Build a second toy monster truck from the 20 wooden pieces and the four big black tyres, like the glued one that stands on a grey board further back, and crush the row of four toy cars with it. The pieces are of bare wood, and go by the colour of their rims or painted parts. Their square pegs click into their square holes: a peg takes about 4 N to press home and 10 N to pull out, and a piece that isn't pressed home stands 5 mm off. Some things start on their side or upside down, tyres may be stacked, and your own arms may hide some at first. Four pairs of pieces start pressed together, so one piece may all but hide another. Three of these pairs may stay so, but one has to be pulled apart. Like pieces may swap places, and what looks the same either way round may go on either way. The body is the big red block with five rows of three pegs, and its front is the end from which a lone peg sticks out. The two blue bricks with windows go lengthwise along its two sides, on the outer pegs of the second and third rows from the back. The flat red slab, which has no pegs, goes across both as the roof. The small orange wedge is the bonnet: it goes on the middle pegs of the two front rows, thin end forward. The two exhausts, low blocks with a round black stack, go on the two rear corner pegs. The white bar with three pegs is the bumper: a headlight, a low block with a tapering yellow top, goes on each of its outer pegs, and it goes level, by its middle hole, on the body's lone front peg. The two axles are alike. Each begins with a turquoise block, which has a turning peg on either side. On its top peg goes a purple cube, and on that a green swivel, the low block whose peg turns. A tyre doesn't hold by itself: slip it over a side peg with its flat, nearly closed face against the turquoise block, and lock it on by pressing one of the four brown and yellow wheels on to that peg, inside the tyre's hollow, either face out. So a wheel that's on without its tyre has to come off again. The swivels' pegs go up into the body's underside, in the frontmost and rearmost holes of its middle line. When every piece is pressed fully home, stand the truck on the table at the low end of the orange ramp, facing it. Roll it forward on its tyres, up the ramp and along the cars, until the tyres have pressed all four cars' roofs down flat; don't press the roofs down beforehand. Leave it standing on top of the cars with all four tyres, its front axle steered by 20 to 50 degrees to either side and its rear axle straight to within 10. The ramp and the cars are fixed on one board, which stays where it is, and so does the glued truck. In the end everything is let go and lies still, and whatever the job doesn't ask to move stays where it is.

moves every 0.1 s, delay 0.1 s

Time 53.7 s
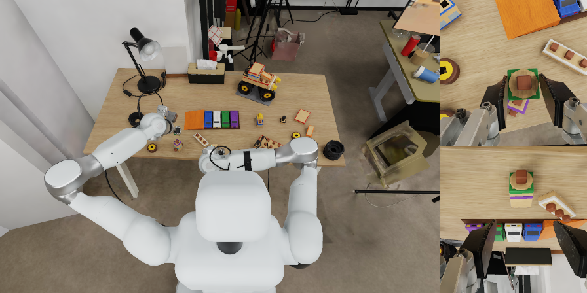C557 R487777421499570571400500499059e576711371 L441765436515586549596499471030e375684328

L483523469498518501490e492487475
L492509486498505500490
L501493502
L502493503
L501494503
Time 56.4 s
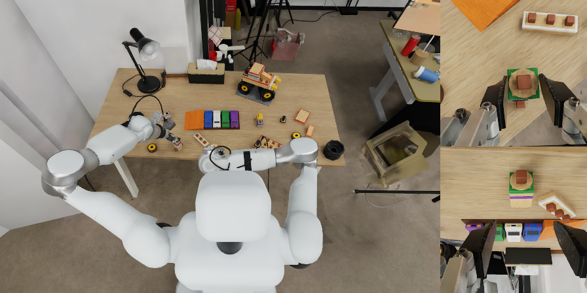C557 R487777421499570571400500499059e576711371 L440774434532586539578499438030e379671329

hold
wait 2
L500503499
L499504499
L500505499e507490504
L500504500e509486505
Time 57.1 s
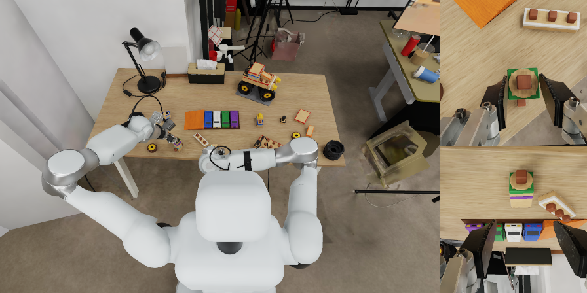C557 R487777421499570571400500499059e576711371 L440775433532587539579499438030e380671329

L498503500
L499504500
L500505500
L501505501e509490506
L500505501e511488507
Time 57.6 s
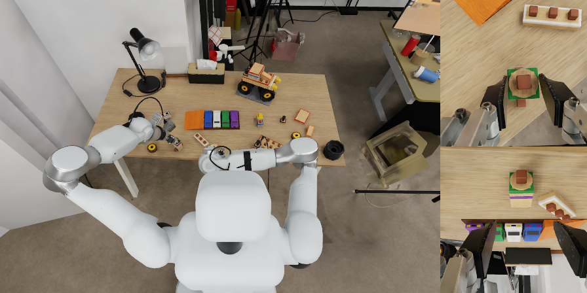C557 R487777421499570571400500499059e576711371 L440777433532586539579499438030e382668331

L497506498
L497507496499500501490
L498507497
L499509496
L498510496498500501490e507495506
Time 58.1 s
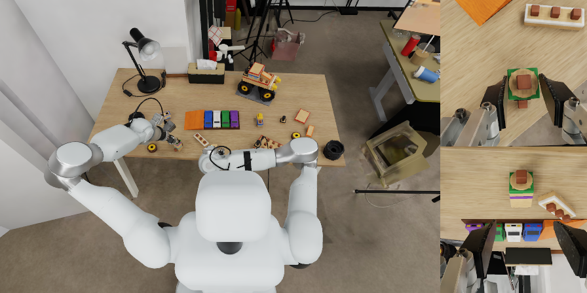C557 R487777421499570571400500499059e576711371 L440778434531586539579499438030e385665333

L498510495e508493506
L500500500500500500490
L500500500
hold
hold
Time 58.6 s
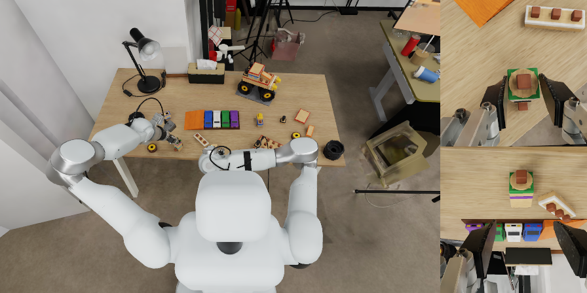C557 R487777421499570571400500499059e576711371 L440778434532586539579499438030e387663334

L500501499500500500518
L500501499500500500518
L500501499500500500514
L501500500500500500505
hold
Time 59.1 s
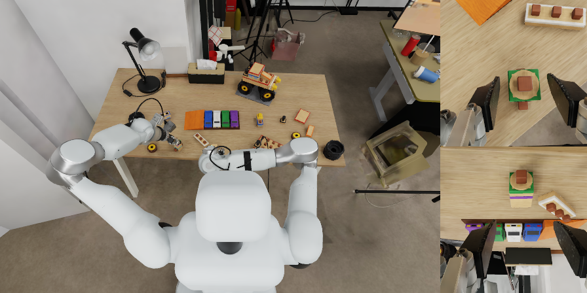C557 R487777421499570571400500499059e576711371 L440779434532586539579499438046e387663334

hold
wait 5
R500504503
R501508505
R501518509e498490501
R501526513499499500500e497489502
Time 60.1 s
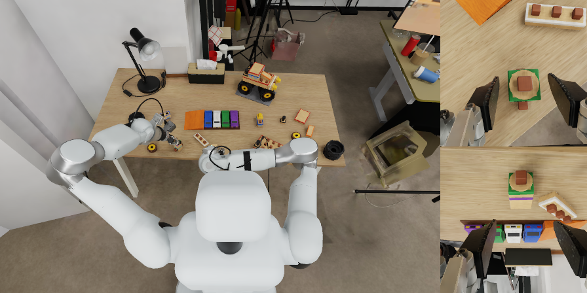C557 R487779422499571571400500499059e575711371 L440779434531586539579499438047e387663334

R503526517
R504525517
R502523515
R502520515e495501501
R501514513e495497501
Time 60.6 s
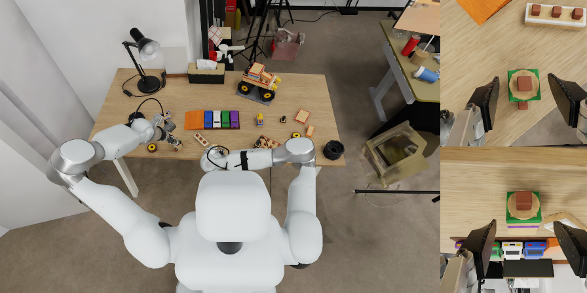C557 R487792430498571570400500498059e574711371 L440779434531586539579499438047e387663334

R501508511
R501504505500500500460
R501502501500500500460
R501502500500500500471
R500501500500500500489
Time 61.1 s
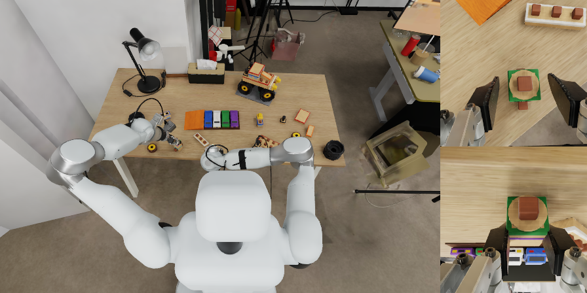C557 R487794433498571570400500498031e573711371 L440779434531586539579499438047e386663333

R500501499500500500489
R501501500500500500489
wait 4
R501495499 L496488495
R501489499 L493477491
R505480497492501508490 L489463490
R508474495485503515490 L488457489
R515477497481506521490 L490452491e501476473
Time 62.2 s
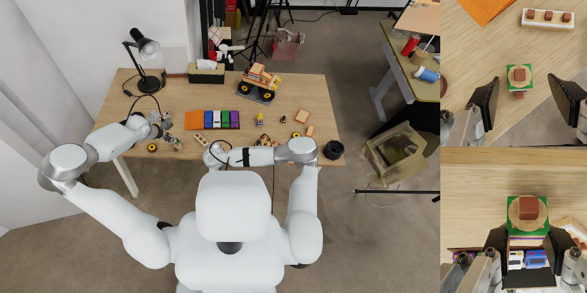C557 R489791431494577563400493499031e578710370 L438769430532587539579499438047e384660327

R513486492478506525490 L491451492e506472475
R518491493478509526490 L492471495
R518492494479511525490 L495490499
R518493494480513525490 L497503497e513485503
R519493495481514526490 L498502498e517482504
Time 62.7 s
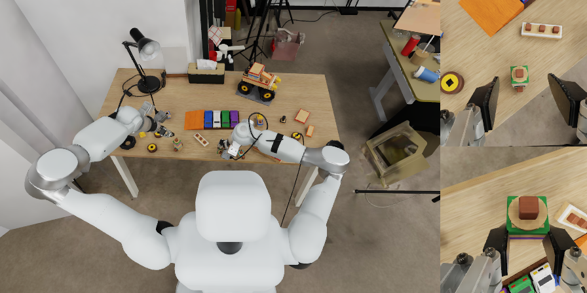C557 R496786425463587533414455524031e602714358 L436754428532586540579499438047e385651318

R520495494482516525490 L495501498
R520495494483518524490 L495501499
R519495493484521524490 Le513488503
R520496493484522523490 Le517484505
R519496490485523521490 L497500500
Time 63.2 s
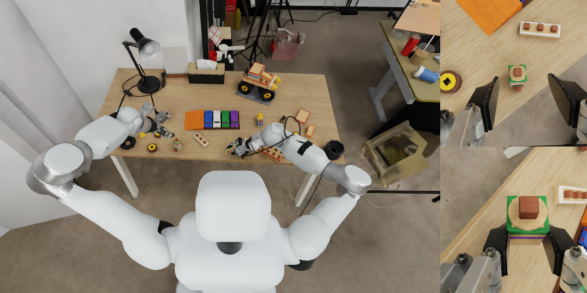C557 R505784421434571524456438565031e619722341 L436754428532586539578499438047e390647320

R518495490486524519490
R517495488486525518490e522512457
R517496488486527517490e520510457 Le513489504
R516496487486527515490 Le514489504
R516496486486527513490
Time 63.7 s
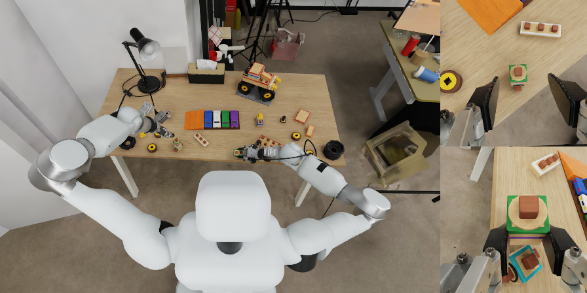C557 R515782417428555541514453587031e631727321 L435754428532586539579499438047e393644320

R514494487487525510490
R513495487487523508490
R510494489489521506490
R510495490490520505490
R508494491490517504490 Le507495502
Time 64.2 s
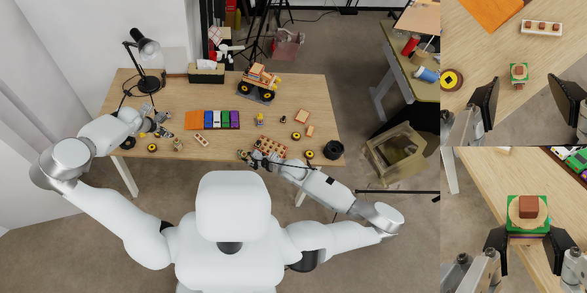C557 R524781413443557559560480578031e636726308 L435754427531587539579499438047e395642321

R508494492491515502490 Le506495502
R508493494491515502490
R507493493491515502490
R507493494492515502490
R506493494492515502490
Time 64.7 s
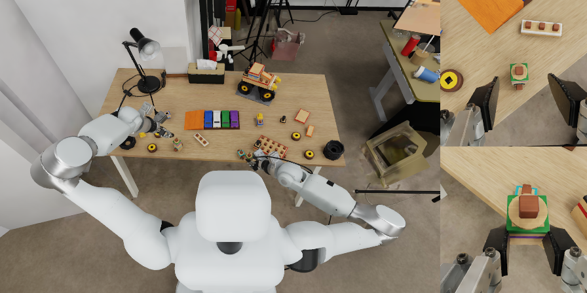C557 R531780409460567562582496558031e636727307 L435754428531587539579499438047e396641321

R502494497495508501490e499497508
R497494500e501493505
R499496502
R499497501
R499497501
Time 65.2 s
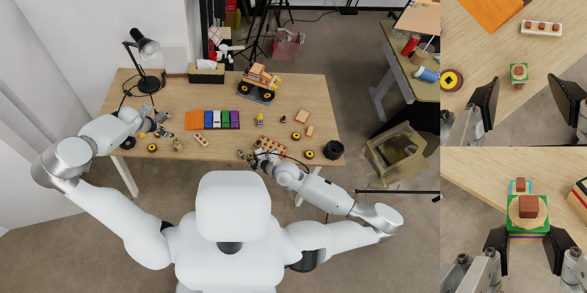C557 R532779407465571562587500549031e635727309 L435754428531587539579499438047e396641321

R499498501
R499498501
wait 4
R498500504
R496501508
R491503516501501500490
R488504522e490503526
R485505524e488499531
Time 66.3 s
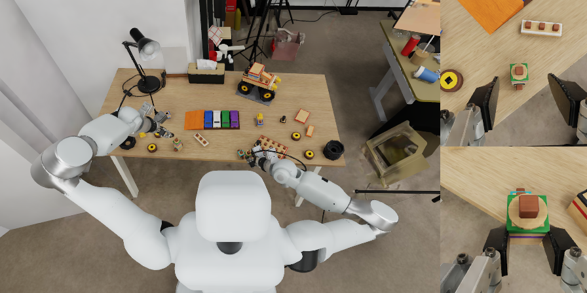C557 R529779412465570563587500549031e633730313 L435754428531587539579499438047e396641321

R488504527
R489505523500502500490
R492508518
R495506509e496493513
R500503503e500489507
